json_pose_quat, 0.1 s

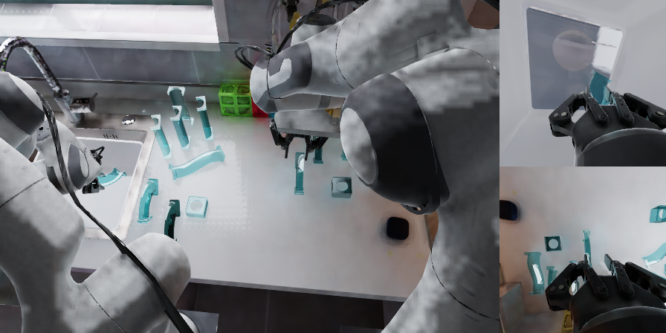R 444 -19 302, -20 7 -98, 3 100 6, 43. L 464 576 67, 16 2 -99, 97 15 16, 39. Camera -106 -12 1117, 53 11 -84, 10 -99 -6
{"right": {"position": [0.444, -0.019, 0.302], "rotation": [0.103, -0.011, -0.994, -0.032], "gripper": 0.043}, "left": {"position": [0.464, 0.576, 0.067], "rotation": [0.055, 0.649, 0.757, 0.062], "gripper": 0.039}}

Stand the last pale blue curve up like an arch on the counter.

{"right": {"position": [0.435, 0.005, 0.296], "rotation": [0.121, -0.035, -0.986, -0.105]}, "left": {"position": [0.431, 0.566, 0.132], "rotation": [0.011, 0.586, 0.809, 0.044], "gripper": 0.000}}
